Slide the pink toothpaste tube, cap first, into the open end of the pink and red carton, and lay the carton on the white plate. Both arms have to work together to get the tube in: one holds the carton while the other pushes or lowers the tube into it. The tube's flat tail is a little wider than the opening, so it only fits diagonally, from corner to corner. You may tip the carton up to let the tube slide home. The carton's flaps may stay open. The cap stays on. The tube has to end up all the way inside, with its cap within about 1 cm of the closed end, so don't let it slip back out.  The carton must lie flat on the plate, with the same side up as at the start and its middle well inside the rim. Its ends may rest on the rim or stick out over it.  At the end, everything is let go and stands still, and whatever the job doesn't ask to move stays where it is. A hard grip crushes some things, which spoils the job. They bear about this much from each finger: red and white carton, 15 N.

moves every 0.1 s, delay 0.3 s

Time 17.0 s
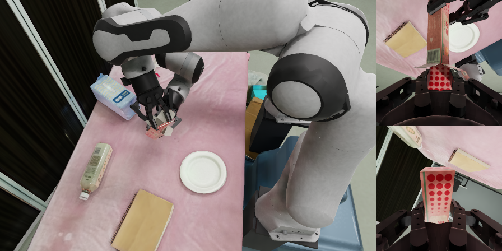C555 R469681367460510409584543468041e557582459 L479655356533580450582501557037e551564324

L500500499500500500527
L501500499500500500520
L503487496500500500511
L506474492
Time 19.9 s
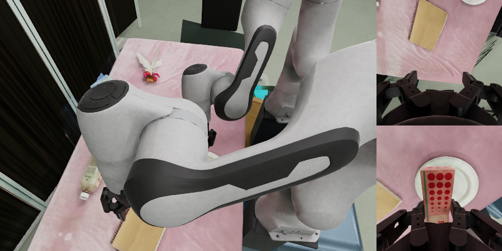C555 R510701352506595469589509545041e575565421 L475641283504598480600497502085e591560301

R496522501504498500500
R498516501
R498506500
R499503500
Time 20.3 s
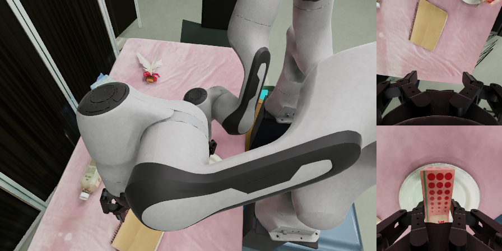C555 R511716352509599487587499549041e565571416 L475641283503598480600497501085e591560301

hold
hold
hold
R499501500500500500521
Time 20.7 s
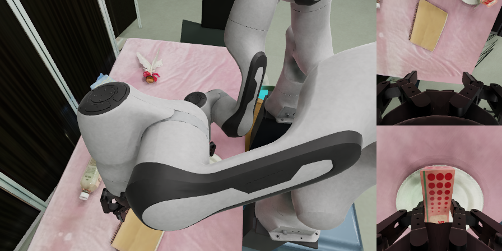C555 R511718352508599486587500549041e563573416 L475641283503598480600497501085e591560301

R499501500500500500521
R499489502500500500517
R499477504500500500508
R499461506
R499454507
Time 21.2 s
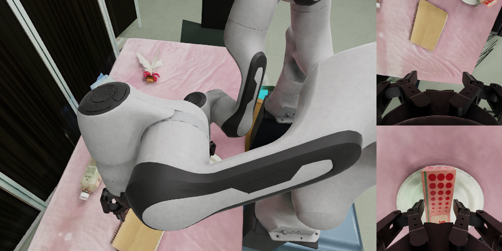C555 R511717352508599486587500549057e564572416 L475641283503598480600497501085e591560301

R500464505
R501476504
R502492502
R501498501
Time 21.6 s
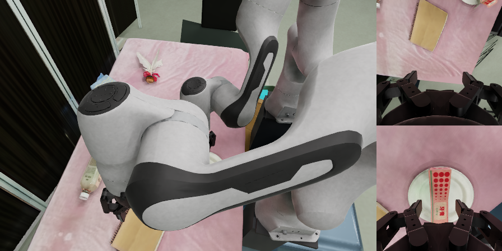C555 R509700354507599486587501549061e574566418 L475641283503598480600497501085e591560301

hold
hold
hold
hold
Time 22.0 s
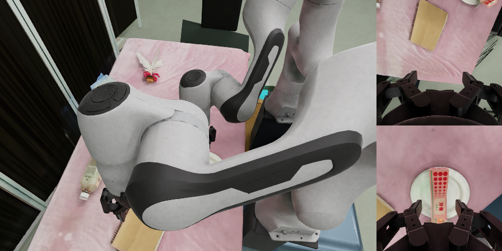C555 R509698355508599486587500549061e578564419 L475641283503598480600497501085e591560301

hold
hold
hold
hold
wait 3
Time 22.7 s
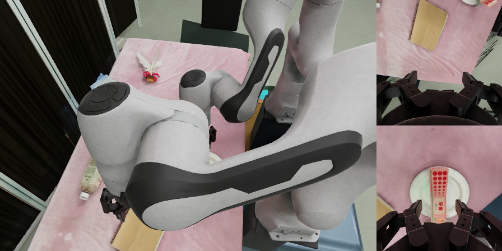C555 R509698355508599486587500549061e578564419 L475641283503598480600497501085e591560301

hold
hold
hold
hold
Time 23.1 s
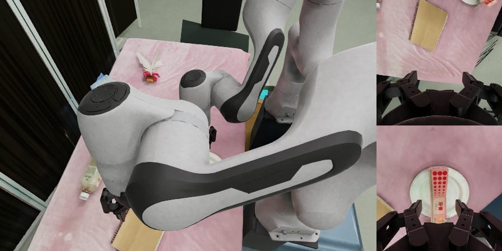C555 R509698355508599486587500549061e578564419 L475641283503598480600497501085e591560301

done
